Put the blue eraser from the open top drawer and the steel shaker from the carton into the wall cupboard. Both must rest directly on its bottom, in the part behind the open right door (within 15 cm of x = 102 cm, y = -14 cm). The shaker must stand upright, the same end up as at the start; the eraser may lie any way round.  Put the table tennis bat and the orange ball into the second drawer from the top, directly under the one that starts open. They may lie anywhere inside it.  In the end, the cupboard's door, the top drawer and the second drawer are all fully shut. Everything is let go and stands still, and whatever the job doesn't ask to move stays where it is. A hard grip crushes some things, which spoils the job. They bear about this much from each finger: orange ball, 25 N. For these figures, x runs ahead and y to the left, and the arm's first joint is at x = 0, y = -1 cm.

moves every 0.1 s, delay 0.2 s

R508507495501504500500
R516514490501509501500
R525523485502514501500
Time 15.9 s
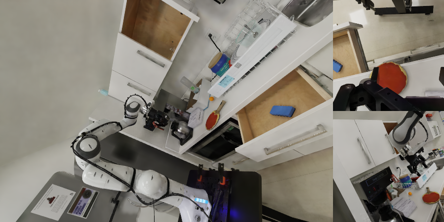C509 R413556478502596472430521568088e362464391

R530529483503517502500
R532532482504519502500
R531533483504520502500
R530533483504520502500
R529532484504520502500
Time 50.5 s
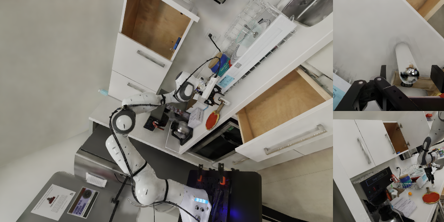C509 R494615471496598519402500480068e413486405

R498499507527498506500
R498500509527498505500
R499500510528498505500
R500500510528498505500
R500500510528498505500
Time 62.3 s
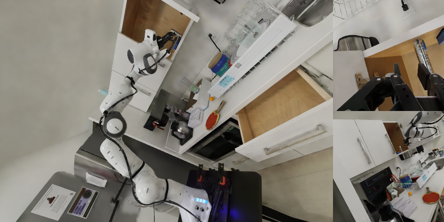C509 R548492495568543559450470581032e404479405

R482501491503500506500
R483501494503500505500
R485500496502499504500
R486500498502499503500
R486500498502499502500
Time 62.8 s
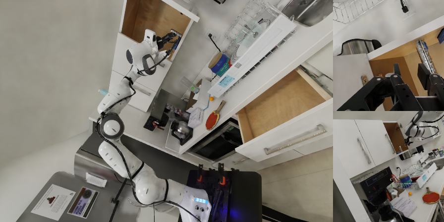C509 R547493493568544559452466581032e402477404

R486500498
R488499498
R491498498
R496499498
hold
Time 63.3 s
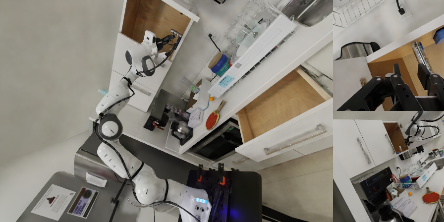C509 R544493493566545560453463580032e400476403

R502501499
R503501500
R503500501
R503499502
R503499502
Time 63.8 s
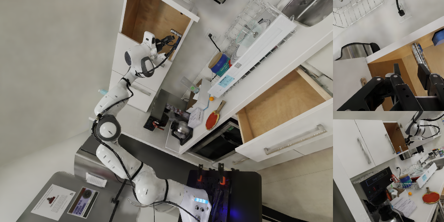C509 R543493492566545560452464580032e399475402

R501500495502502503500
R499501488504503505500
R497502481506504508493
R493503476506504510493
R489505467508505513488
R485505460509506516495
R484506454511507518491
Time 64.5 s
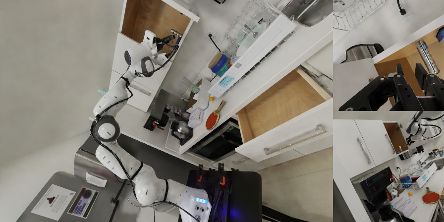C509 R543494486566545560458456579024e397474400

R484507451511507518500
R486507449511507518491
R487508449511507518495
R489508449511507517500
R490508450510507517500
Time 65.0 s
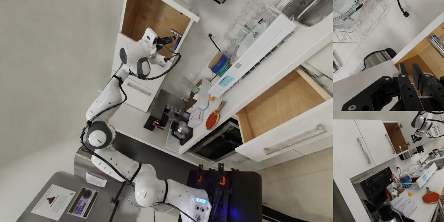C509 R541496469562549562473439574010e391470394

R492507450510507516500
R493507451510508516500
R494506452510508516494
R495506452510507515494
R496505453510507515500
